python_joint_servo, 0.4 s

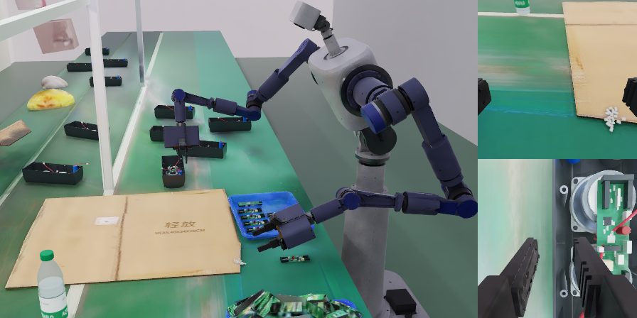R joints -26 62 79 -72 51 105 -86, 577 -384 77, -2 34 -94, 100 5 -1, 21. L joints 92 93 -80 -124 23 27 -17, 365 434 129, 92 1 -38, 2 -100 2, 82. Camera 568 1775 870, -10 -93 -34, -99 11 0
right.servo_j([-0.448, 1.085, 1.385, -1.265, 0.883, 1.837, -1.505])
right.gripper.move(0.021)
left.servo_j([1.603, 1.630, -1.391, -2.157, 0.409, 0.476, -0.303])
left.gripper.move(0.082)

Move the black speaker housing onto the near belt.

right.servo_j([-0.436, 1.019, 1.436, -1.403, 0.953, 1.973, -1.434])
right.gripper.move(0.022)
